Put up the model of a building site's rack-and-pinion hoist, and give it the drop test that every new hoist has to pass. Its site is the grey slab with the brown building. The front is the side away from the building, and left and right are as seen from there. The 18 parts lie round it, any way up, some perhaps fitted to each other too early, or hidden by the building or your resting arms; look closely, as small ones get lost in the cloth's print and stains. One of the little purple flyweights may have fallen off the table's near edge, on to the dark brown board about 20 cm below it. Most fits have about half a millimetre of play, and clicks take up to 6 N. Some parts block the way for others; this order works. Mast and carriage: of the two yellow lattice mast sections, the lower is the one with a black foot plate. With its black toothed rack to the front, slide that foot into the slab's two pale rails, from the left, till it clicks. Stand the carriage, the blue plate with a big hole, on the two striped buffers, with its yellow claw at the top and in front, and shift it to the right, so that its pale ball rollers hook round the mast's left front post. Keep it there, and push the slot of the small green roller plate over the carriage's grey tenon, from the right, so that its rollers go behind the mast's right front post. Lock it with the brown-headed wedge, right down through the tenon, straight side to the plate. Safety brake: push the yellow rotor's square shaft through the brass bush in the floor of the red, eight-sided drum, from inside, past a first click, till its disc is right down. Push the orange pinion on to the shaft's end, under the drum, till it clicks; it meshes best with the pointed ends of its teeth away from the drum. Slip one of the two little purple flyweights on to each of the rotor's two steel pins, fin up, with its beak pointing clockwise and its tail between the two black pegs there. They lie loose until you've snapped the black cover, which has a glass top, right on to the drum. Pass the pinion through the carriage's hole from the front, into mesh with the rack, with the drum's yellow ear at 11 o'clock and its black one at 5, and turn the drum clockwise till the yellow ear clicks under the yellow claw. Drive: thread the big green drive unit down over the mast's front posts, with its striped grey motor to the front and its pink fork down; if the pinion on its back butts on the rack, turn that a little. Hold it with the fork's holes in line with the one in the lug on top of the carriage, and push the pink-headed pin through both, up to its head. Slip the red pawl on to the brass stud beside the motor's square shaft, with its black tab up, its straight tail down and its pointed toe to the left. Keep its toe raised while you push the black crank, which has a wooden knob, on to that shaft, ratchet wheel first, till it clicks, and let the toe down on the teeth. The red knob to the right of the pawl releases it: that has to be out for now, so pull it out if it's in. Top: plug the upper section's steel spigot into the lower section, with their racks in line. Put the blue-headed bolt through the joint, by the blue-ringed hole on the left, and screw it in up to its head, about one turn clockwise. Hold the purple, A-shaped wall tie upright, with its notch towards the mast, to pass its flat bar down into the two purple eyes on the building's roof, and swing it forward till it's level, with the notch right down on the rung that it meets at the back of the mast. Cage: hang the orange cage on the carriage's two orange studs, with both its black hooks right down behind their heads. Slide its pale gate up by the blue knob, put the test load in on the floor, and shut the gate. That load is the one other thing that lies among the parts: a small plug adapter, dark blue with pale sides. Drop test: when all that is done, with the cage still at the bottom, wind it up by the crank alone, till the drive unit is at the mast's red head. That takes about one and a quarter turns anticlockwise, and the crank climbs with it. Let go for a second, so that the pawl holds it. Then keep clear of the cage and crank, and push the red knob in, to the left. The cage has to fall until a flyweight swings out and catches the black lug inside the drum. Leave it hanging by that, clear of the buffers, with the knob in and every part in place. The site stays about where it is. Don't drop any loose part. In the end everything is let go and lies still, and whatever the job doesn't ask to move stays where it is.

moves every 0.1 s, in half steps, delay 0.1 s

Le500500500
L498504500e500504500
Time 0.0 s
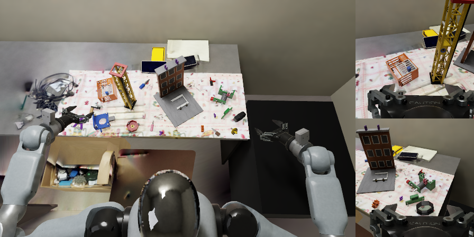C565 R602748358465556575591502541102e625709213 L386752382528562573593500464101e359707236

L496510502500498498500e500508500
L494518502500494496500e502510500
L494524502498494496500e502514500
L496526504498494496500e502518504
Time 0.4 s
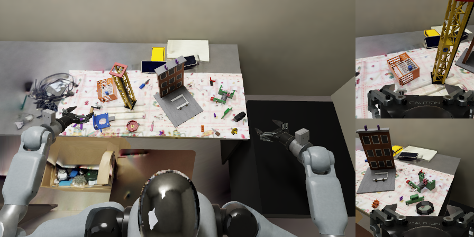C565 R602748358465556575591502541102e625709213 L385754383528562574594499466101e359708236

L496530506498494496500e502520504
L501538508498494494500e502522506
L505540510497492492500e503524510
L511544511497492492500e505526512
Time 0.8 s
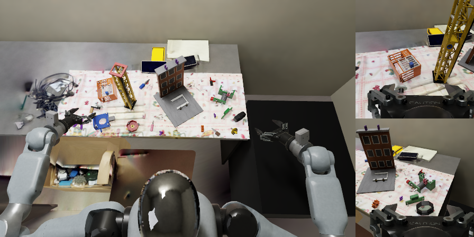C565 R602748358465556575591502541102e625709213 L385760385526562574595495470101e360713238

L517546515497494492500e503528516
L523548517495496492500e503528522
L529548518496498494500e504528526
L538548522496498494500e506528530
